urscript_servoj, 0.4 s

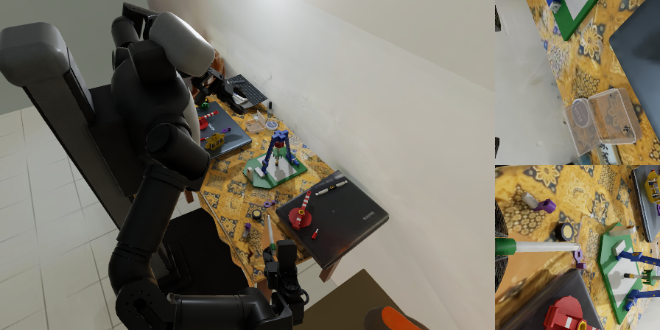R joints 55 -40 -40 -105 -24 -14 78, 196 -378 106, 30 76 -57, 92 -38 -2, 16. L joints 16 94 -3 -144 -86 -22 -40, 413 230 191, 70 -19 -68, 37 92 13, 92. Camera -62 -707 959, 30 60 -74, 89 -45 0
servoj([0.9581, -0.7001, -0.7046, -1.8255, -0.4205, -0.2440, 1.3650]) # right
rq_move(210) # right
servoj([0.2738, 1.6414, -0.0514, -2.5128, -1.5070, -0.3807, -0.7052]) # left
rq_move(0) # left

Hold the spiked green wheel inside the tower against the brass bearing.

rq_move(255) # right
servoj([0.1887, 1.7425, -0.2396, -2.3602, -1.3039, -0.5744, -0.8918]) # left
